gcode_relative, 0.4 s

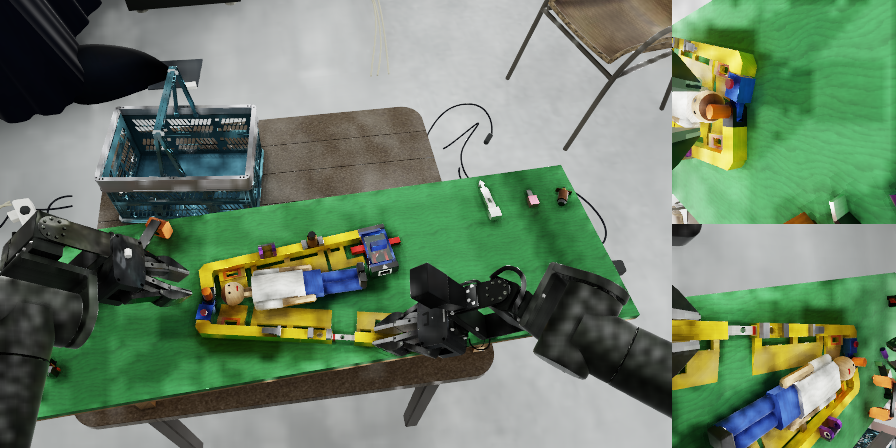R 423 -88 168, 17 75 -64, 97 -23 0, 16. L 535 213 226, 5 -64 -77, 100 8 0, 27. Camera 143 37 937, 54 -9 -84, -17 -99 0

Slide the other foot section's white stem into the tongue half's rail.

T1 G91 G1 X4.0 Y15.7 Z0.0 A0.0 B0.0 C0.0 S0.0
T2 G91 G1 X0.0 Y0.0 Z0.0 A0.0 B0.0 C0.0 S28.2
